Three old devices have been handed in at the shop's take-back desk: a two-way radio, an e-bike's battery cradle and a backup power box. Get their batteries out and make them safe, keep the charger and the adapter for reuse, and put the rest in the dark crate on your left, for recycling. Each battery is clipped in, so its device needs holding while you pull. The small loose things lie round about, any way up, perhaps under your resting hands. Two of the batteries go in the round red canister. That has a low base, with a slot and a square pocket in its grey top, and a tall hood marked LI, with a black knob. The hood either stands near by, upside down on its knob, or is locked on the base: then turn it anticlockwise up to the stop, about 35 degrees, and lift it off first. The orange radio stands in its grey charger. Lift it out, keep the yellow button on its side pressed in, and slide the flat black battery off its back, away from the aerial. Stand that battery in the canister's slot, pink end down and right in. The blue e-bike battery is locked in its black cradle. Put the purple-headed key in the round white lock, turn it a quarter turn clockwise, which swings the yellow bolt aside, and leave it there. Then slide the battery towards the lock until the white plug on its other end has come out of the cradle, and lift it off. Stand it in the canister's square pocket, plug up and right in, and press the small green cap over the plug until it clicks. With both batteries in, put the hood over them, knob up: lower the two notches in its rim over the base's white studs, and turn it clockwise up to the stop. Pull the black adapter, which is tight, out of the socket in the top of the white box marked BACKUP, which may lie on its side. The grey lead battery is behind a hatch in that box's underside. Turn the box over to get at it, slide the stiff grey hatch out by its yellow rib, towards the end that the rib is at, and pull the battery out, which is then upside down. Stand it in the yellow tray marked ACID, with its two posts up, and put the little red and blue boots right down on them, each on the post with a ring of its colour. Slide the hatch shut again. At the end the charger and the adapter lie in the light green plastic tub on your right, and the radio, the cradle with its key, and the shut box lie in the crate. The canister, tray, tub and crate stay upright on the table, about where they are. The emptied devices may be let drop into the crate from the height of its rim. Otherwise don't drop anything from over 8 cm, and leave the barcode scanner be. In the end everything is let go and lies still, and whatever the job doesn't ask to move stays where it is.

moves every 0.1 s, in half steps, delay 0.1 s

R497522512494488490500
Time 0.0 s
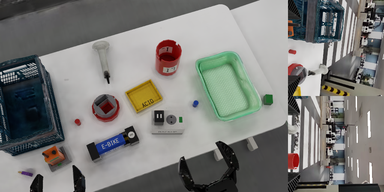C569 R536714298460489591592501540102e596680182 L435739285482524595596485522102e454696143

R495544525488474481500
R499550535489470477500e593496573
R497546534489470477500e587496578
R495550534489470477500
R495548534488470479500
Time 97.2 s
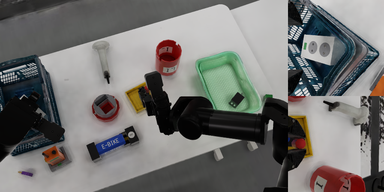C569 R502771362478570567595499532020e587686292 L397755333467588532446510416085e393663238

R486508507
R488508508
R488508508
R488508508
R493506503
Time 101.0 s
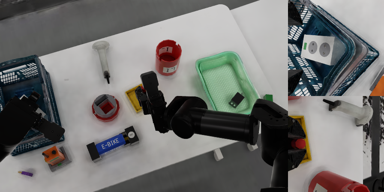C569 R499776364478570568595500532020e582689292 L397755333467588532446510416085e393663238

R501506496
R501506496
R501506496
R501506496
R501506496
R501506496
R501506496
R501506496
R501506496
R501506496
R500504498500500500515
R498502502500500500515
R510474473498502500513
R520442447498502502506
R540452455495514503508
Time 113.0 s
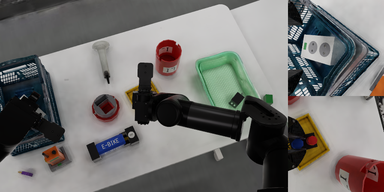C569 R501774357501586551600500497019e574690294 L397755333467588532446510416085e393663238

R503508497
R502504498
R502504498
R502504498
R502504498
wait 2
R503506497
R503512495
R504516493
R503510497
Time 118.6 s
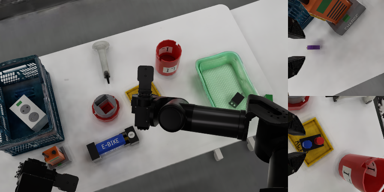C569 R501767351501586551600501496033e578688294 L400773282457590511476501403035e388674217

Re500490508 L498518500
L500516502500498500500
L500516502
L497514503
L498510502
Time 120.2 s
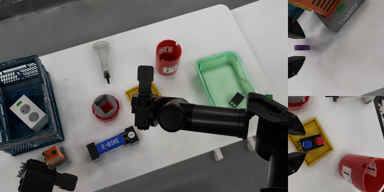C569 R501767351501586551600501496033e578687295 L396785283456589510477499403035e391680218

L494514501
L496514501
L494514501
L494512501
L496506501500498500465
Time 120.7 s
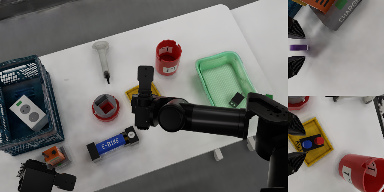C569 R501767351501586551600501496033e578687295 L394789284456589509478499403035e392681219

L502502502500498500465
L502500502500500500475
L500500500500500500490
L498500500500500500490
L498500500500500500490
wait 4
R495502474496494511500 L500470500
R491506449491490523500 L500440500
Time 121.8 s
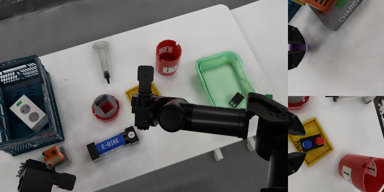C569 R500766350497586550600504498033e581686294 L394787283456589508478499402011e391680218

R498510454492492517500 L501448506
R495508456492492517500 L521454498503498495490
R491506449493490525500 L537448488503496488490
R498508454494492519500 L534454493503496488490
R497508456493492515500 L543464489503494486490
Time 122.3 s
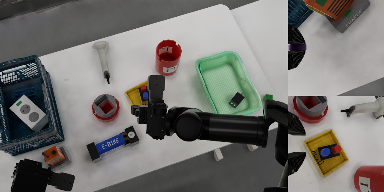C569 R498768338478587544597522505033e591686290 L399775281461592509480501402011e387675214

R491504457492492519500 L556468479502492482490
R496508454491492521500 L567466475503492478490
R499508469496496511500 L542478485503494486490
R499506469496496511500 L544478487503494486490
R492504459492492517500 L557474484502492482490
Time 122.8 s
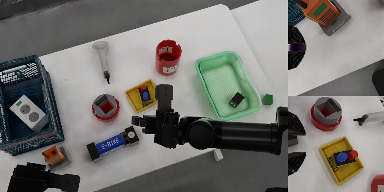C569 R496769330462584538592537510033e599685286 L411769276474596508488505401011e385673210

R498510453492490519500 L567468484503492478490
R496510450491490521500e531502472 L570470488504490474490
R496510444491490523500 L573472495504488472490
R498508453492492519500 L561476501503490478490
R496510452492492519500 L560480507503490478490e508518491
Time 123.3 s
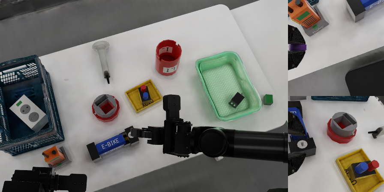C569 R494770318443578528582555514033e605684281 L428762274494599508498508400011e385673207

R493510445491490525500 L569482513504488472490e510524492
R500512451490492516500 L554486514505490478490
R504516452491492514500 L551488521505490478490
R493510445491488523500 L564490526504488472490
R502516453492490517500 L548490525505490478490
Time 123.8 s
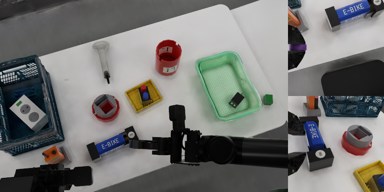C569 R491770305426565516567572517033e609684277 L443759278515598512510510401011e387678207

R501516455492492517500 L545496530502490480490
R497512448491490521500 L555500538502488474490
R500516451491492514500 L543498536503490478490
R498514454492492517500 L537502539504490480490
R493510449491490521500 L545506549503490476490
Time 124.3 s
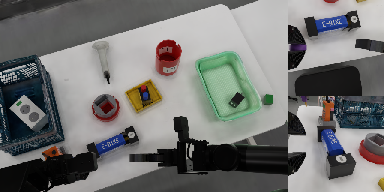C569 R490771295415552507552584517033e609685274 L455758286533593516521509403011e391684208

R498516451490490516500 L541508546503490478490
R498512454492492517500 L532510552502490480490
R496512454492492519500e490526479 L535514557502490480490
R495514448492490519500e488528479 L533518564503488478490
R498510473496496509500 L531520564500490480490
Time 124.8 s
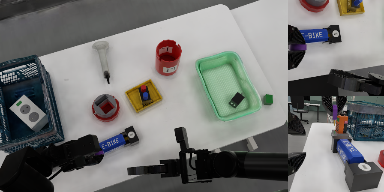C569 R488773283407536496535593514033e608689272 L466761300549584522531507405011e398692213

R502508492 L525522565500490482490
R500504498 L521520562502490482490
L511514543503494488490
L509514533500496492490
L513512534500496490490
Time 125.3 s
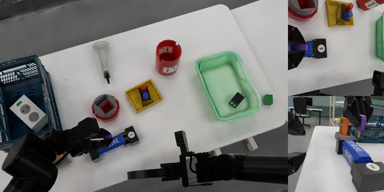C569 R489774282407535496535593514033e607691271 L471765313558577526537503407011e405697218

L513508534500496490490
L509508526501496494490
L508504522501496494490
L506504518
L505504515501498496490
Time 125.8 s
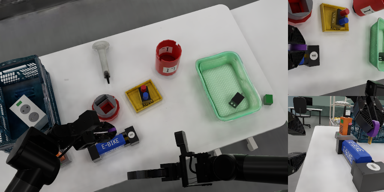C569 R488774282407536496535593514033e607691271 L473767319562573528540501408011e410699222

L507502516
L505502515501498496490
L507502516
L504502511
L503498505
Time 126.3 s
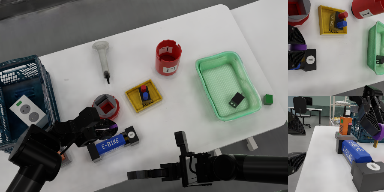C569 R488774282407536496535593514033e607691271 L475768322564571529541500409011e412700223

hold
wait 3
L524502495
L543504491
L541504488
L533504489
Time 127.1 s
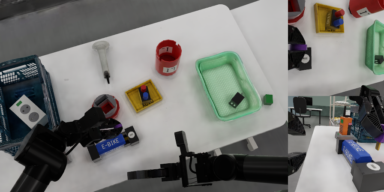C569 R488774282407536496535593514033e607691271 L480768321564571529541501409011e414701224

L529506490
L535504487
L527504489
L518502494
L513506495
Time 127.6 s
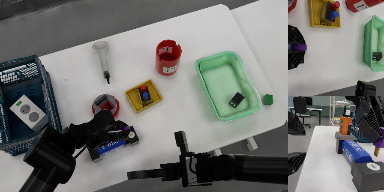C569 R488774282407536496535593514033e607691271 L486769320564571529541501409011e416703224

L513508495
L516510493
L516512493
L516512493498498500490
L510510494
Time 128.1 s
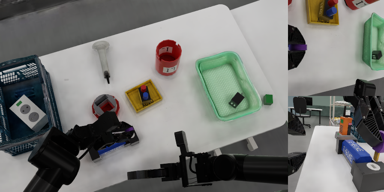C569 R488774282407536496535593514033e607691271 L489770319564571530542501409011e417704224

L505504495
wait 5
L502502498
L504504499498502502490
L502506498
L500506502
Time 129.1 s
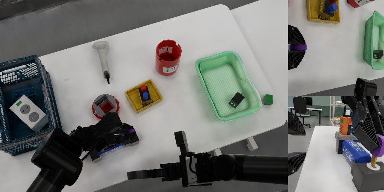C569 R488774282407536496535593514033e607691271 L490771318564572528541499409011e418704224

L498506502
L500504502
L500506502
L500508500
L500510500
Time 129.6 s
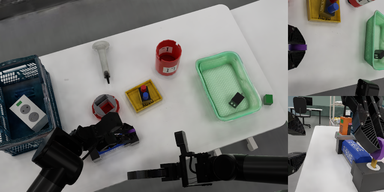C569 R488774282407536496535593514033e607691271 L490773319563572528541499409011e419704224

L500510500
L500508500
hold
hold
hold
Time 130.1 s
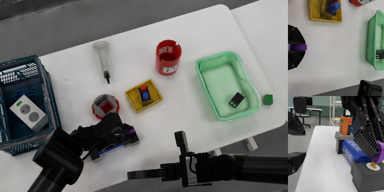C569 R488774282407536496535593514033e607691271 L490774319563572528541499409011e419705225

hold
L500506498
L498512498
L498516498
L498516498
L498514498
L498508498
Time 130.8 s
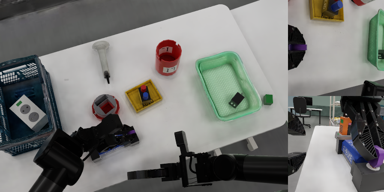C569 R488774282407536496535593514033e607691271 L490777318563572528541500409011e420705224

L498504498
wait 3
R501488513512488501500 L500502500500500500516
R505476526525478499500 L502502502500500500516
R506470540529478500500 L483480494500500500514
R505470534527478500500 L464454486502500500506
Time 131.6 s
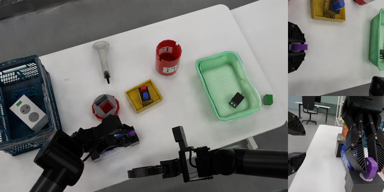C569 R489771286408537490533590530033e607688274 L489777317563572528541499409024e418704223

R501478523518484500500 L461452490
R503478525518484500500 L460458487
R503480523520482500500 L450460483
R504480528520484500500 L446466486
R503484523520484500500 L448466487
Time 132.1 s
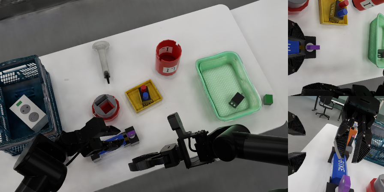C569 R490766291410540483527582550033e607684279 L476768313563572529541500409025e409700217

R505484526523482499500 L443468481
R505486524519484498500 L444468486
R505488524518482500500 L446468486
R505490524520480500500 L442466483
R503490525521484498500 L441468487
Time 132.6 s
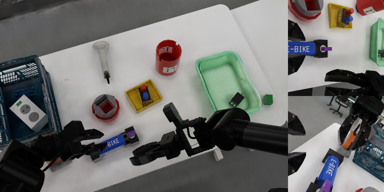C569 R491764297414544476517571568033e605682282 L462761308563572528541500409025e400695210

R501490523521484498500 L444468486
R504492519520482500500 L442466483
R504492521518484500500 L444470486
R505494526523480499500 L470480496
R504494529527476500500 L492490500
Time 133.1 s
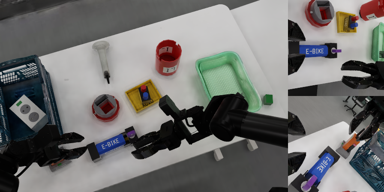C569 R492762302418550472506557582033e603679286 L449755304563572529542500409025e394689204

R503496535529474500500 L502494500
R505498536531474499500 L502494502
R505500536531476499500 L502496502
R505502536529476500500e486502509
R505506534529474500500e484506509
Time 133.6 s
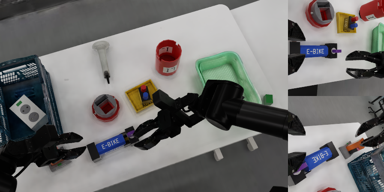C569 R493763310426559468485533593033e600678290 L450755304563572529541500409025e394689204

R503508535531476500500
R503510531527478498500
R504508528523480499500
R503508523518484500500
R503506513510492500500
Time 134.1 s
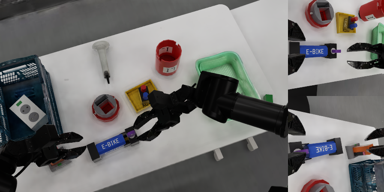C569 R494765318432566469468511594033e596679292 L450754304563572529541500409025e394689204

R502504509508494500500
R504504511511490498500
R501506515511490498500
R501506515512490501500
R503506513513490499500
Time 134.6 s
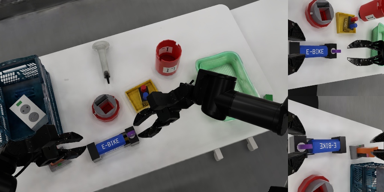C569 R495766321434569470461502592033e595679293 L450754304563572529541500409025e394689204

R504504509506494499500
hold
hold
hold
hold
